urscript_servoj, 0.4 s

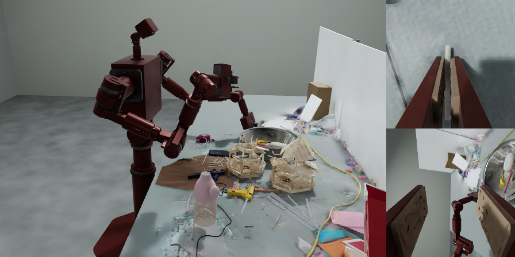R joints 157 -92 -78 -90 55 101 53, 507 -117 496, 49 84 -23, 5 -29 -96, 37. L joints 40 74 -62 -55 -32 74 2, 595 474 16, 37 -9 -92, -25 -97 0, 3. Base. Head 1 55. Camera 620 -1765 868, -17 92 -34, 98 19 0
servoj([2.7345, -1.6061, -1.3675, -1.5773, 0.9517, 1.7562, 0.9241]) # right
rq_move(128) # right
servoj([0.7064, 1.2929, -1.0863, -0.9528, -0.5570, 1.2946, 0.0436]) # left
rq_move(244) # left
set_base([0.000, 0.000, 0.0000])
set_head([0.0156, 0.9608])

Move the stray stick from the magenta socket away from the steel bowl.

rq_move(129) # right
servoj([0.7354, 1.2417, -1.0995, -1.1618, -0.6186, 1.4413, 0.1073]) # left
rq_move(255) # left
